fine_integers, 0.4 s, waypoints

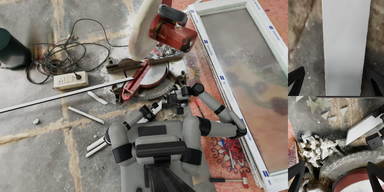R 297 -178 283, -2 3 -100, 2 100 3, 89. L 285 6 29, 11 -14 -98, -81 -59 -1, 89. Camera 5 53 1333, 32 -2 -95, -9 -100 -1
29700,-17791,28268,-272,-31223,-519,8931,28519,635,2896,27185,-13912,2515,8932

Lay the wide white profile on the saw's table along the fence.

29616,-17618,28155,-286,-31220,-515,8930,28181,564,2275,27190,-13895,2436,3217
